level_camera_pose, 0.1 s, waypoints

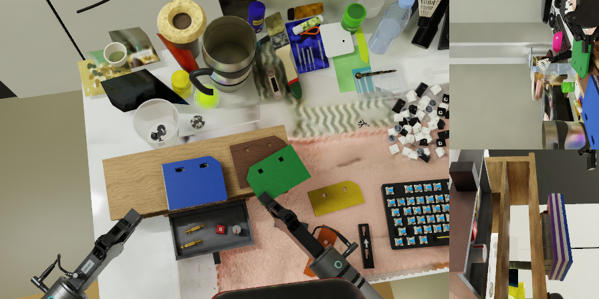R 72 880 154, -68 -1 73, 0 -100 -1, 4. L -149 800 106, 63 -1 78, 0 100 1, 25. Camera 989, 0 96 27, 100 0 0
R518720289432499573500400499004 L463700276563499578500600501025

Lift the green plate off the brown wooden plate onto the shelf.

R523712287432500573500400500000 L463700276563499578500600500027
